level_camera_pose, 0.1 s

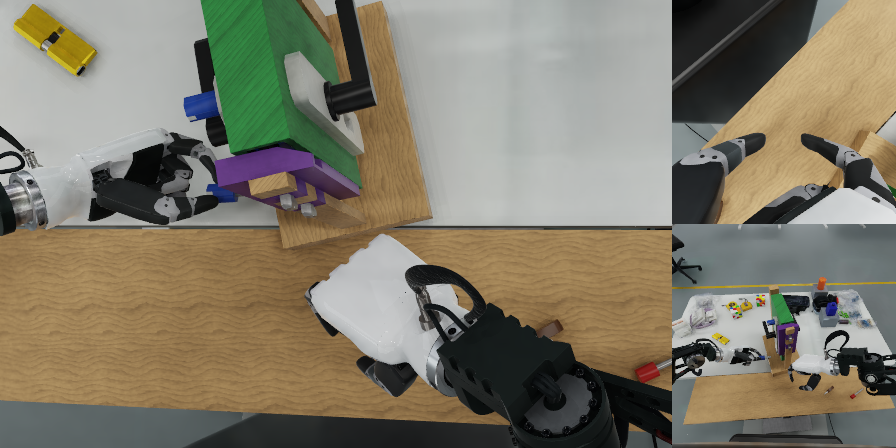R -139 699 -43, -34 88 -34, -68 1 73, 28, tips -3 111 204, -4 160 210, -13 120 143, -34 125 144, -52 130 146. L -270 742 96, 95 15 -27, 11 64 76, 17, tips 11 117 205, 12 155 209, 20 119 144, 41 125 145, 59 131 146. Camera 859, -21 97 8, 98 21 0
R465675239466588466432501573028t500500500i500500500m500500500r500500500l500500500 L432686274595515473511564576017t500500500i500500500m500500500r500500500l500500500

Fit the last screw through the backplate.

R467676240469592477428493569036t500501500i500499500 L432688278598509483505571570000t500499500
